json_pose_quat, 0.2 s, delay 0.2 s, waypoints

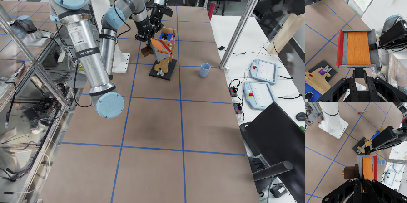R 349 -323 453, 23 20 -95, 84 46 30, 7. L 351 -215 428, -28 -48 -83, -76 -42 50, 30. Camera 414 -1141 1008, -3 58 -82, 100 6 0
{"right": {"position": [0.349, -0.323, 0.453], "rotation": [0.047, 0.499, 0.853, 0.146], "gripper": 0.007}, "left": {"position": [0.351, -0.215, 0.428], "rotation": [0.291, 0.842, -0.454, -0.011], "gripper": 0.030}}

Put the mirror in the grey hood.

{"right": {"rotation": [0.046, 0.498, 0.853, 0.148], "gripper": 0.000}, "left": {"position": [0.353, -0.220, 0.428], "gripper": 0.000}}
